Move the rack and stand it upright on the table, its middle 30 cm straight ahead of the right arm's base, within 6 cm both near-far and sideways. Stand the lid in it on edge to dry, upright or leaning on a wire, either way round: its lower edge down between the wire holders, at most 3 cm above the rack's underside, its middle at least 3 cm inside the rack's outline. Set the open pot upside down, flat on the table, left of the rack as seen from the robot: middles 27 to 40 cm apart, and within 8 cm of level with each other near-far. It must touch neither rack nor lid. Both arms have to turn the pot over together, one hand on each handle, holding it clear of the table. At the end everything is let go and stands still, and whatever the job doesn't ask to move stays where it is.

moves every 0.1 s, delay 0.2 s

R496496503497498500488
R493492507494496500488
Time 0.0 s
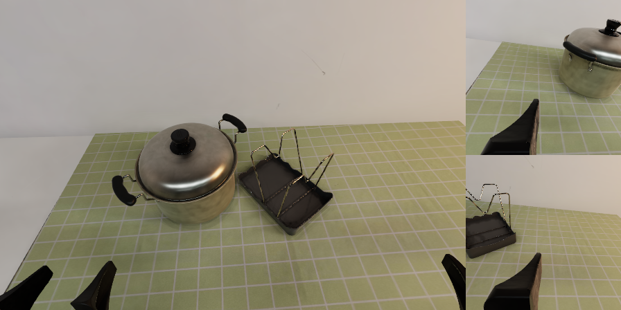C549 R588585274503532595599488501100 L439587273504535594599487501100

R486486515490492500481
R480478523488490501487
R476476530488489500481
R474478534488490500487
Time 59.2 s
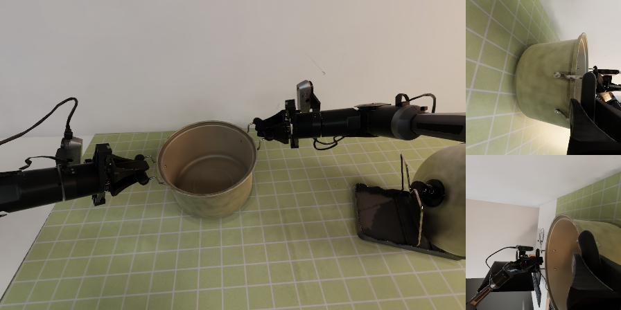C549 R512587346404523518525596512014 L452588319570546555544412517017

R500498502 L512499492500507497490
R500498502 L512499492500507497490
R500498502 L512499492500507497490
R500498502 L512499492500507497490
R500498501 L512499492500507497490
R500498501 L512499492500507497490
R500499501 L512499492500507497490
L512499492500507497490
L512499492500507497490
L512499492500507497490
L512499492500507497490
L512499492500507497490
L512499492500507497490
L512499492500507497490
L512499492500507497490
R505490499496502501490 L514488495499505495490
R509482496491504502490 L516478499497503492490
R515474492484506503490 L519467502495500489490
R518466486480507505490 L520457504494498486490
R518466481476507507490 L518453506492495484490
R517467479475506508490 L514451508493493483490
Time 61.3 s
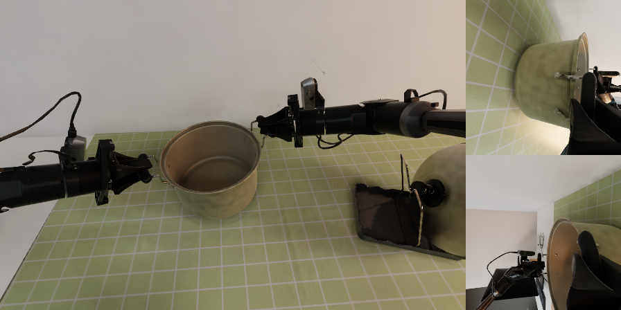C549 R514585346406526522527596501014 L455586319571547552540412525017

R514473478476505509490 L510453509492492482490
R512479476476504509490 L508456509491491481490
R512484476476504510490 L507461507489491481490
R511486476476504510490 L506464505487490480490
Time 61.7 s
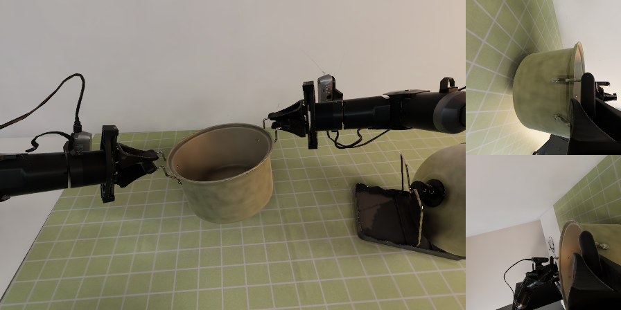C549 R520578343408529527522594473013 L459581319573547549529413540016

R511488477476504510490 L506467503486490480490
R510488478475504510490 L506470501486491480490
R510489479475505510490 L507473498485491481490
R511490480475505511490 L508474496485491481490
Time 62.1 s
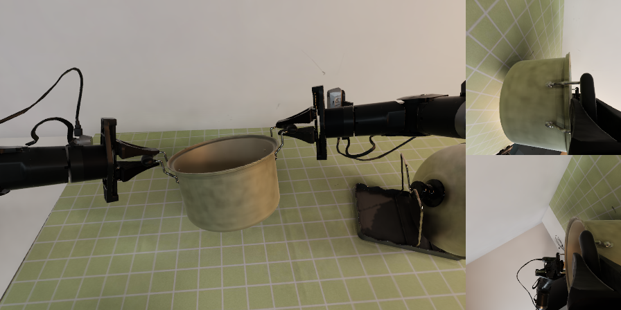C549 R523579336409532526513583445013 L461579319574547549510421561015

R511493480475506511490 L508475495485491481490
R511494481475506511490 L508477493484492482490
R510496481474507511490 L508478492484491482490
R510498481473507511490 L508478492483491481490
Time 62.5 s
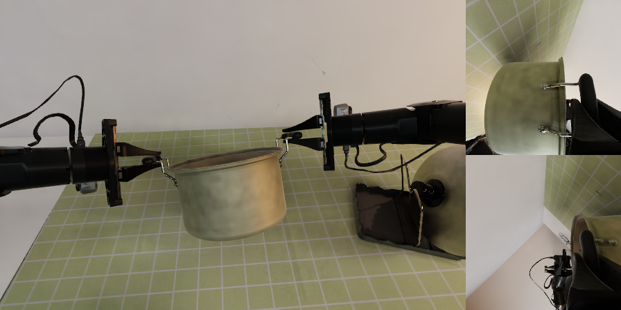C549 R525580330409534525504567426014 L462580317574548546494435576014

R509499481473508511490 L507479492483490481490
R509500482473509511490 L507480493483490481490
R508501482472509511490 L506480493482489481490
R507501483472510511490 L506480494482488481490
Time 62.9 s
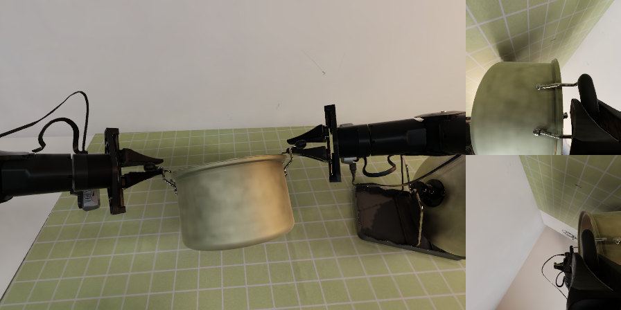C549 R527583324410536524495546411014 L463583314575551543481454587014

R507501483472511510490 L505481494482488481490
R507502483471512510490 L505481495482488482490
R506504483471513509490 L504481497482487482490
R505505482470514509490 L503481499482486482490
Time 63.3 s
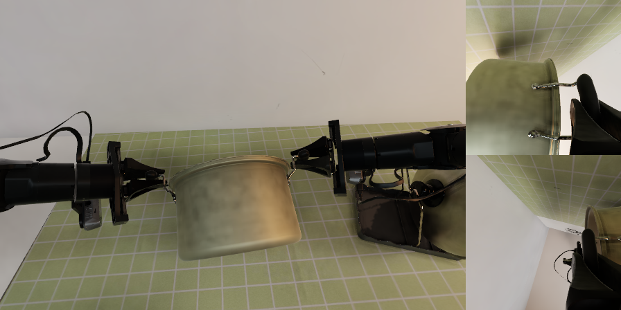C549 R528586319410538523485524404015 L464587309575554538469477592014

R504507481468515509490 L502481500483486482490
R504507481467515509490 L501482501483486483490
R503508480467516509490 L501484502483486483490
R503509479466516508490 L500486504483485484490
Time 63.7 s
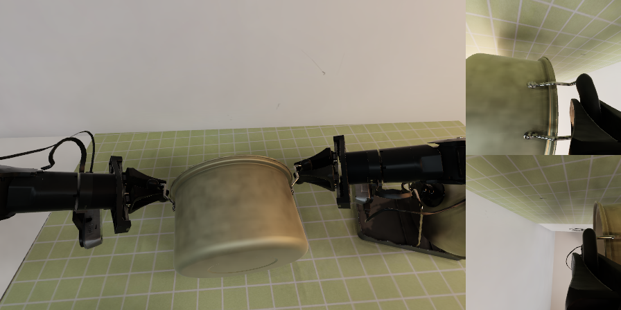C549 R528588314412541525475505403015 L465589306575556534460498592015

R503510478466517508490 L500487505483485485490
R502510478466517508490 L500488505483486485490
R503510478466518508490 L501490505483487486490
R504510478466519509490 L502491506483487486490
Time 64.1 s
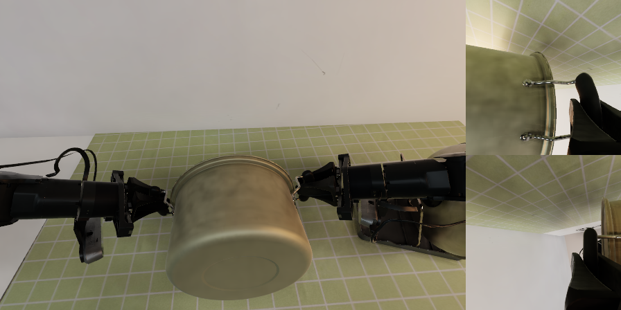C549 R529592307415547525461479410016 L465594302576558529451523584016

R504510479466520509490 L503493506483488487490
R505511480466521509490 L504494506483488488490
R505511481467522508490 L505496506483489489490
R506512482467522508490 L506498506483490490490
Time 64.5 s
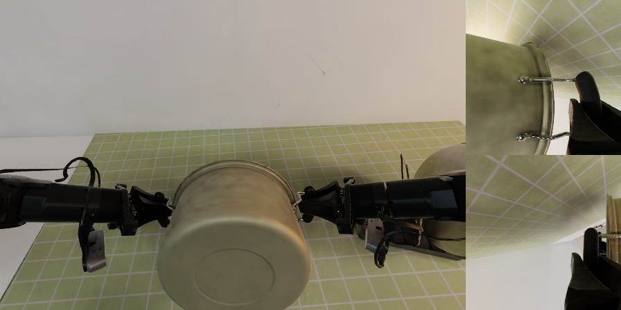C549 R530597300418552525451461422016 L466598300577559524446540574017

R506514483467522508490 L507500508483490491490
R506515483467522509490 L508501509483490492490
R506515484467522509490 L508502511484490493490
R506516484467523509490 L509503513484489494490
